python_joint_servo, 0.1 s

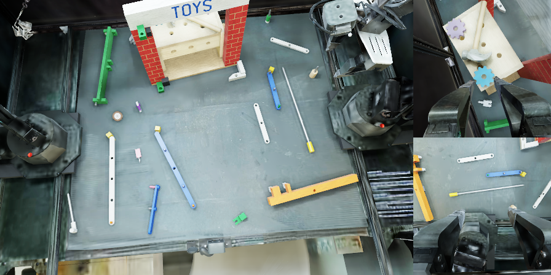R joints -21 -43 28 7 87 -20, 43 -286 279, 0 31 -95, 100 1 0, 60. L joints 54 8 -11 -27 77 74, 313 124 262, -6 -52 -85, -95 29 -11, 26. Camera -290 14 818, 32 -2 -95, -8 -100 -1
right.servo_j([-0.368, -0.758, 0.489, 0.122, 1.526, -0.351])
right.gripper.move(0.060)
left.servo_j([0.936, 0.139, -0.192, -0.480, 1.341, 1.295])
left.gripper.move(0.026)

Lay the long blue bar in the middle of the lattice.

left.servo_j([0.968, 0.006, -0.133, -0.413, 1.364, 1.239])
left.gripper.move(0.027)
